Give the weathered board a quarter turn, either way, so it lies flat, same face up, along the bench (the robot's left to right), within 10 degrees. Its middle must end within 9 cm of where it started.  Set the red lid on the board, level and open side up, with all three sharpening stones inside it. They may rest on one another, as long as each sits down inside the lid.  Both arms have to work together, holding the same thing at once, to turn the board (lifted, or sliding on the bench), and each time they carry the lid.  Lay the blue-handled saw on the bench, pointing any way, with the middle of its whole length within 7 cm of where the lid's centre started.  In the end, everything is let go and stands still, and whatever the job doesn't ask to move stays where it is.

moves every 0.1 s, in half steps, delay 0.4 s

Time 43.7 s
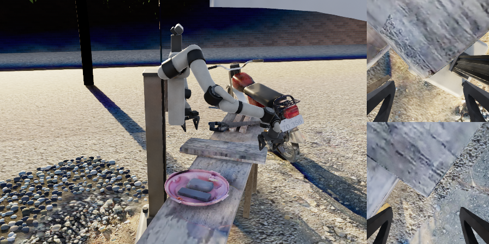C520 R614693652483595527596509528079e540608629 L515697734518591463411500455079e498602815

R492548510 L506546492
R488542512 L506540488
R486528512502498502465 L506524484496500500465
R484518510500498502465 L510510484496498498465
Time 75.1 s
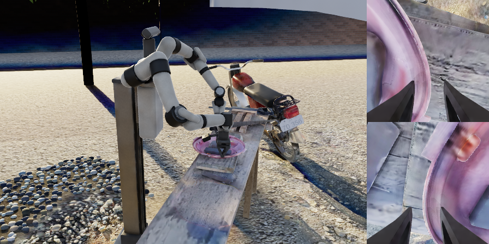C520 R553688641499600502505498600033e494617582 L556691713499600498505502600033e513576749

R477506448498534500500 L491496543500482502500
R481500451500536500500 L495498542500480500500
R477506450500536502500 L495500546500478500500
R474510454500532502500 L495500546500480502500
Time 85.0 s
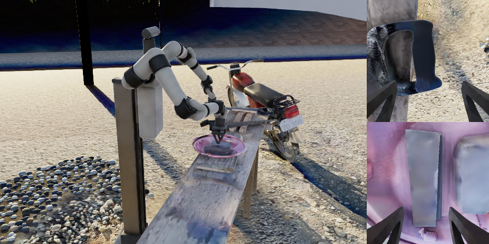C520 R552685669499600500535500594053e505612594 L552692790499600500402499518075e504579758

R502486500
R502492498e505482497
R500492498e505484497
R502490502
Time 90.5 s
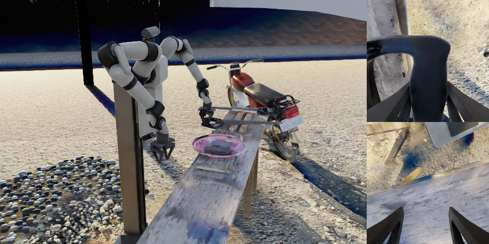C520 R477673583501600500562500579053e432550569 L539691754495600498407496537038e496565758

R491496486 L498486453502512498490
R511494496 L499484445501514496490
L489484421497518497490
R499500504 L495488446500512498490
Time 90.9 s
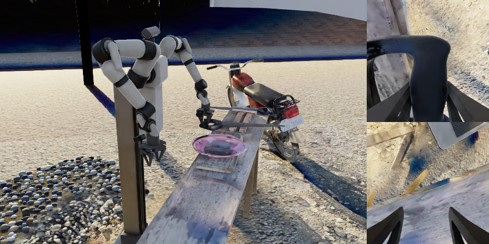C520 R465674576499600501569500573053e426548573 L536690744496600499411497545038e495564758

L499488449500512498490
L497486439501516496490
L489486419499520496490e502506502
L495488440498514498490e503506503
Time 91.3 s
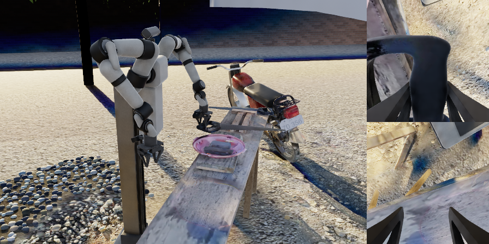C520 R466673575500600500568500573053e425547574 L532689734496600500415496552038e494563758

L493490450500510498490
L486494452504512499490
L481490422498518498490
L492488432496516499490
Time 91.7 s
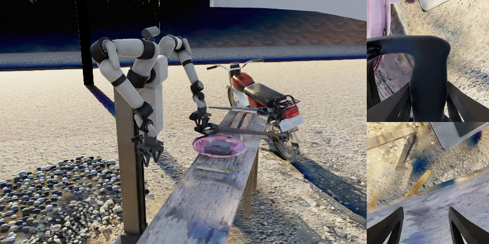C520 R466673576500600500568500573053e425548574 L530687721497600499421498561038e496564758

L498488443499514496490
L497488439501514496490
L484488417498520498490
L490488435498516498490
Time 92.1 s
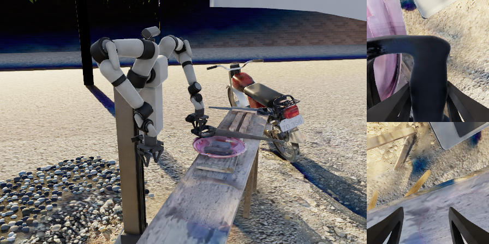C520 R466673576500600500568500574053e425548573 L524687711495600500426497567038e498567757

L494490444499512496490
L495490438501514496490
L482488416498520498490
L486490433496516499490
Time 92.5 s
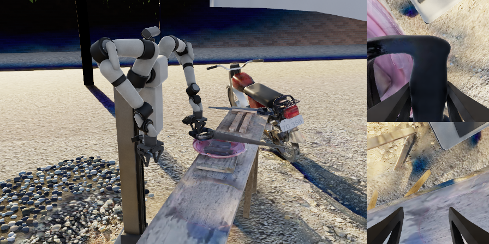C520 R466673576500600500568500574053e425548573 L521687701495600501433496574038e503570755

L487492441498514498490
L485494438500514498490
L478490415496518499490
L484490434496514499490
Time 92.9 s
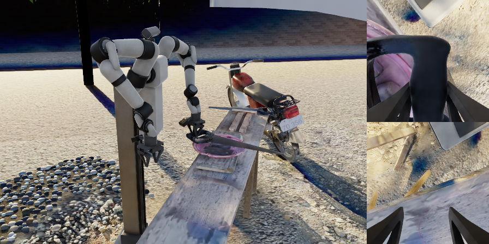C520 R466673576500600500568500574053e425548573 L518686690497600502440497580038e508574751

L484492442498514498490
L482494436500516498490
L478492417498520498490
L487492439498514498490
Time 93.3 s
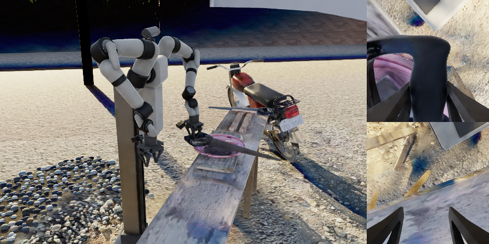C520 R466673576500600500568500574053e425548573 L516686679497600502447497585038e514579746

L486494444498512498490
L487496439500514498490
L481492418498518498490e537528433
L485490438496514499490e526514449
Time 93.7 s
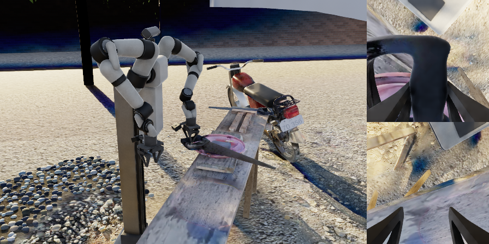C520 R466673576500600500568500574053e425548573 L511685667497600502456497590038e521585738

L486492442498512498490
L487496439502514498490
L479492421500518498490
L484488436494514499490
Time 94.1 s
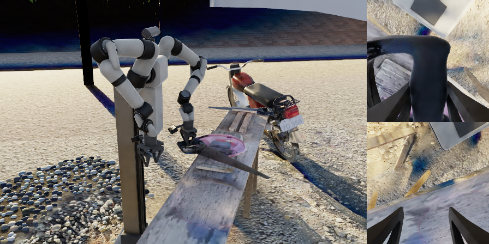C520 R466673576500600500568500574053e425548573 L507685656497600502464497593038e526591729

L485490440496512499490
L487496437500514498490
L478490417498518498490
L480488437494514499490
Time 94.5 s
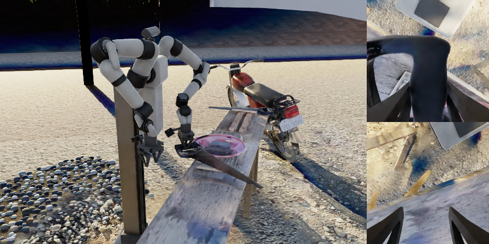C520 R466673576500600500568500574053e425548573 L504686648498600504471495596038e529594719

L482506445496514499490
L486528444500512498490
L482526443498512498490
L481534461496510501490
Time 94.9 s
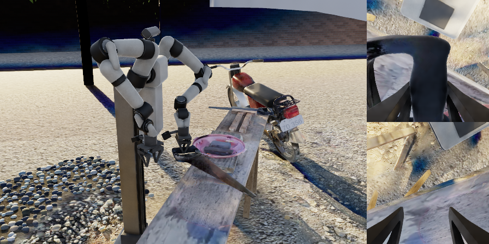C520 R466673576500600500568500574053e425548573 L500686635498600504481496598038e530599708

L490554480496506501490
L500554492
L496552493
L493554485496504499490
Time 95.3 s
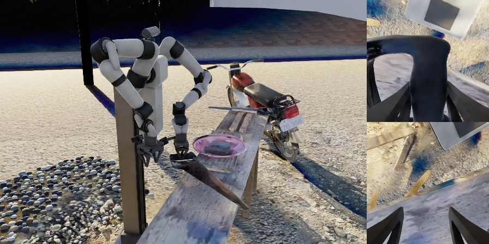C520 R466673576500600500568500574053e425548573 L498693627499600504487496599038e529605701

L496544480496504499490
L495526487
L495514485494502499490
L496504482494502499523
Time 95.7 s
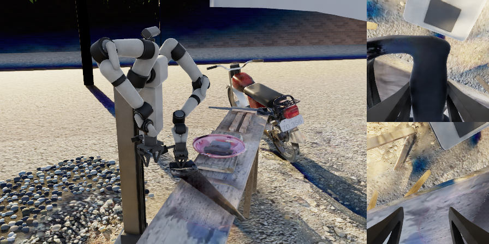C520 R466673576500600500568500574053e425548573 L499706628499600505486495599038e526611699

L498500490498502498523
L501496494498502498521
L499496494
L499496496
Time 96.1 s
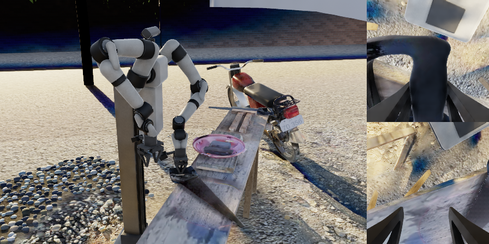C520 R466673576500600500568500574053e425548573 L498711628499600504487496599039e525615698

L499496496
hold
L500468498
L500440498
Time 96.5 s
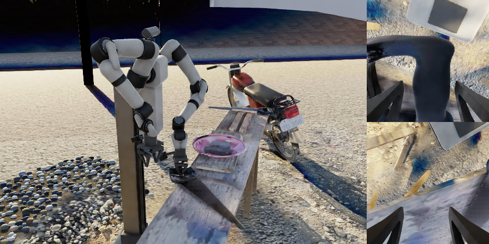C520 R466673576500600500568500574053e425548573 L499711627500600503487497599059e525615697

L503432503
L512460510
L511470512
L504466509
L503464505
L506472507
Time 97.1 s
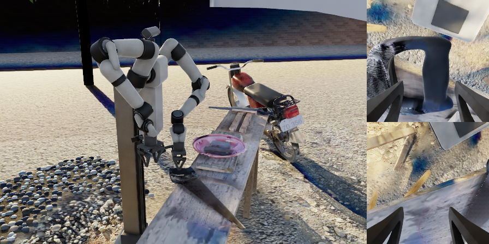C520 R466673576500600500568500574053e425548573 L497700625499600501489499599059e527610698

L506480509
L506482509
L504484507
L504484507
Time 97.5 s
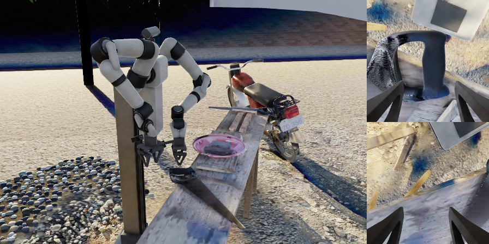C520 R466673576500600500568500574053e425548573 L497694625499600501489499599059e529607699

L504484507
L506484507
L506490507
L504496507
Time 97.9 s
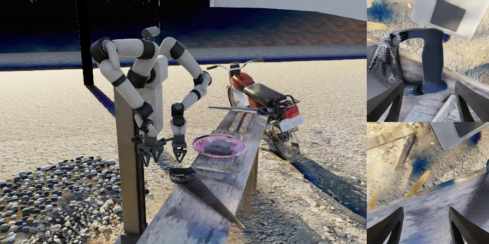C520 R466673576500600500568500574053e425548573 L497692625499600501489499599059e529605699

L502498508
L502498508
L503500505
hold
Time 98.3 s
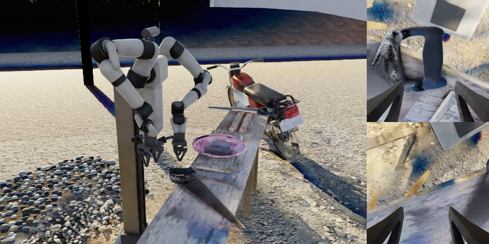C520 R466673576500600500568500574053e425548573 L498690625499600501488499599059e530604700

hold
hold
hold
hold
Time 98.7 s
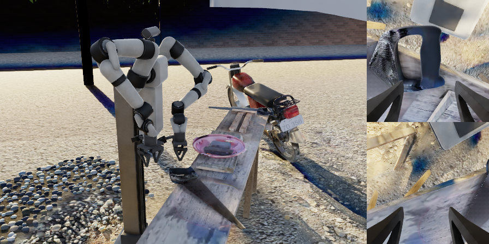C520 R466673576500600500568500574053e425548573 L498690626499600502488498599059e530604700

hold
hold
hold
hold
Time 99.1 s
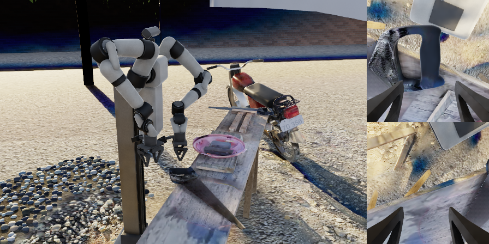C520 R466673576500600500568500574053e425548573 L498690626499600502488498599059e530604700

hold
hold
hold
hold
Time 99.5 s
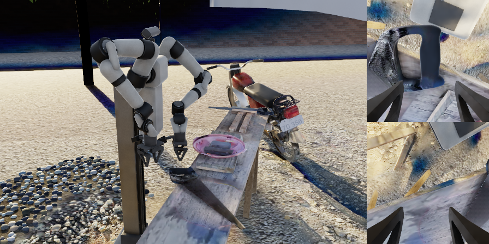C520 R466673576500600500568500574053e425548573 L498690626499600502488498599059e530604700

hold
hold
hold
hold
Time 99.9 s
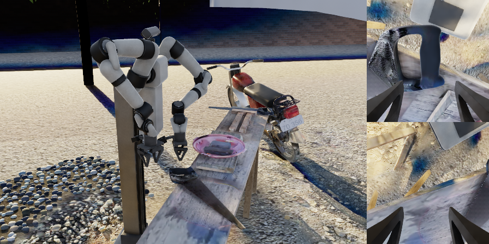C520 R466673576500600500568500574053e425548573 L498690626499600502488498599059e530604700

done
